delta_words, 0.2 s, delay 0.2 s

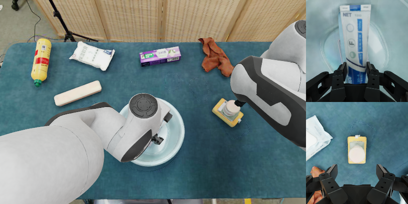R 318 655 283, 0 100 0, -68 0 -73, 75. L -21 788 174, 0 100 0, 76 0 -65, 37. Camera 852, 0 93 37, 100 0 0

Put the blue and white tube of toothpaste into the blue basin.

R right 0 tipaway 0 close 1 L near 1 tipaway 0 open 16
